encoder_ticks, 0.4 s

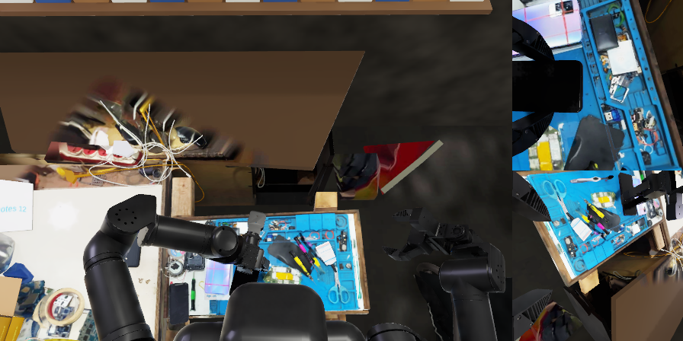R joints 22 -45 -26 -117 -1 27 80, 349 -362 156, 28 58 -77, 90 -43 0, 94. L joints 98 154 58 -109 147 9 60, 290 38 11, 3 0 -100, -25 -97 -1, 76. Camera 51 28 1289, 41 -1 -91, -1 -100 1
2302,1538,1755,719,2040,2359,2958,94,3161,3803,2704,808,3724,2145,2735,76

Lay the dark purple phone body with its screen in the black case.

2302,1538,1755,719,2040,2359,2958,94,3103,3767,2741,729,3774,2149,2783,51
